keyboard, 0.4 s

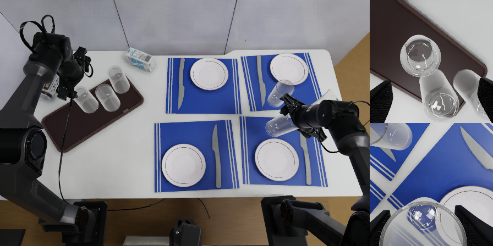R 329 694 280, -2 94 33, 66 26 -71, 62. L -336 682 401, -14 98 15, 29 -10 95, 85. Camera 863, 0 93 36, 100 0 0

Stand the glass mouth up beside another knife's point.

R> d37 f31 w12 i1 l12 x41 L> a6 f9 k1 j4 x2
